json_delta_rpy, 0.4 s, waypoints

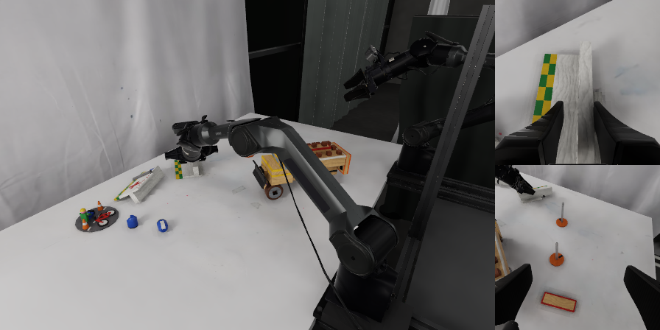R 228 -267 256, 80 22 -55, 33 -94 11, 100. L 617 74 44, 56 -50 -66, -65 -76 2, 33. Camera -47 715 497, 50 -73 -47, -83 -56 0

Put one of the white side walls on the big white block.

{"right": {"position": {"x": -0.1, "y": 0.9, "z": 0.0}, "rotation": {"roll": 0.3, "pitch": 0.1, "yaw": 0.0}}, "left": {"position": {"x": -0.8, "y": -6.4, "z": 0.8}, "rotation": {"roll": 0.1, "pitch": -0.1, "yaw": -1.3}, "grip": 0.34}}
